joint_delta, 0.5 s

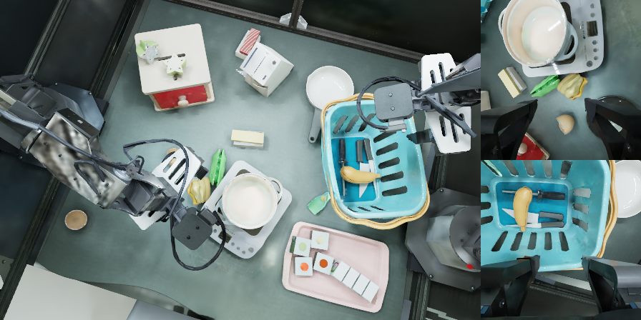R joints -33 -21 28 -3 78 -52, 156 -256 193, 8 4 -100, 93 35 9, 46. L joints -19 -1 25 20 56 -1, -60 103 126, 20 -27 -94, -85 43 -31, 62. Camera -119 -10 719, 22 6 -97, 27 -96 1

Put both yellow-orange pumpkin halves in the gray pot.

R500500500500500500501 L491501563525428573501
